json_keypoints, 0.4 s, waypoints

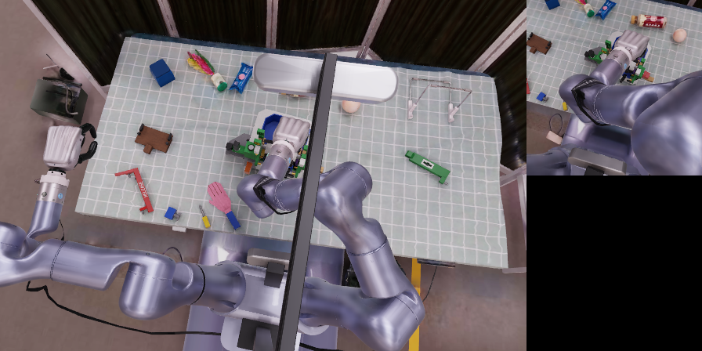R 394 15 235, 3 39 -92, 99 -13 -2, 14, tips -26 96 107, -46 109 133, -41 79 80, -55 82 68, -71 77 58. L 320 500 283, 50 -42 -76, 85 6 52, 9, tips 7 103 112, 29 109 144, 33 77 94, 46 80 80, 63 78 73. Camera 20 15 1177, 28 4 -96, 14 -99 0
{"right": {"points": [390.3, -32.2, 345.2, 377.3, 16.8, 235.0, 411.4, 12.3, 234.4], "thumb": [-25.9, 95.7, 106.7], "index": [-46.0, 108.6, 133.2], "middle": [-41.5, 78.6, 80.2], "ring": [-55.1, 82.1, 68.0], "little": [-70.6, 76.8, 57.9]}, "left": {"points": [259.5, 550.2, 373.7, 331.7, 501.1, 290.1, 307.3, 499.3, 275.0], "thumb": [6.9, 103.2, 112.2], "index": [29.2, 109.0, 143.8], "middle": [32.6, 77.4, 94.2], "ring": [45.6, 80.3, 80.0], "little": [62.6, 77.8, 72.8]}}

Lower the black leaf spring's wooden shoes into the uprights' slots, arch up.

{"right": {"points": [390.4, -33.1, 332.9, 384.8, 15.0, 222.6, 404.6, 12.3, 222.3], "thumb": [-26.0, 95.6, 107.0], "index": [-46.0, 108.5, 133.2], "middle": [-41.4, 78.6, 80.1]}, "left": {"points": [259.5, 550.1, 373.7, 333.9, 501.3, 291.4, 305.0, 499.1, 273.6], "thumb": [6.7, 103.3, 111.6], "index": [29.1, 108.3, 143.4], "little": [62.5, 77.8, 72.7]}}
